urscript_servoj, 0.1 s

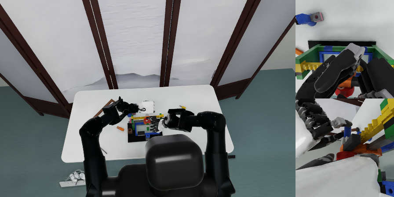R joints 113 -8 -37 86 107 -25 -3, 440 24 158, 61 76 -20, 4 -28 -96, 46, tips -18 133 188, -13 188 188, -25 143 149, -46 148 144, -68 151 138. L joints -98 15 22 -58 116 13 -27, 500 29 156, 14 7 -99, 4 -100 -6, 35, tips 44 115 189, 44 187 194, 49 130 149, 69 134 140, 89 138 129. Camera -104 41 1182, 57 -2 -82, -4 -100 -1
servoj([1.9643, -0.1373, -0.6397, 1.5058, 1.8641, -0.4293, -0.0538]) # right
rq_move(131) # right
set_thumb([-0.018, 0.133, 0.188]) # right
set_index([-0.013, 0.188, 0.188]) # right
set_middle([-0.025, 0.143, 0.149]) # right
set_ring([-0.046, 0.148, 0.144]) # right
set_little([-0.068, 0.151, 0.138]) # right
servoj([-1.7030, 0.2570, 0.3778, -1.0162, 2.0304, 0.2348, -0.4730]) # left
rq_move(164) # left
set_thumb([0.044, 0.115, 0.189]) # left
set_index([0.044, 0.187, 0.194]) # left
set_middle([0.049, 0.130, 0.149]) # left
set_ring([0.069, 0.134, 0.140]) # left
set_little([0.089, 0.138, 0.129]) # left

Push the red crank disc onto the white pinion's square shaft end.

servoj([1.9643, -0.1373, -0.6397, 1.5054, 1.8641, -0.4308, -0.0553]) # right
rq_move(115) # right
set_thumb([-0.018, 0.134, 0.188]) # right
set_index([-0.013, 0.187, 0.188]) # right
servoj([-1.7720, 0.3079, 0.3648, -1.0850, 2.0093, 0.1828, -0.4896]) # left
rq_move(147) # left
set_thumb([0.044, 0.116, 0.189]) # left
set_index([0.044, 0.186, 0.194]) # left
set_middle([0.049, 0.130, 0.148]) # left
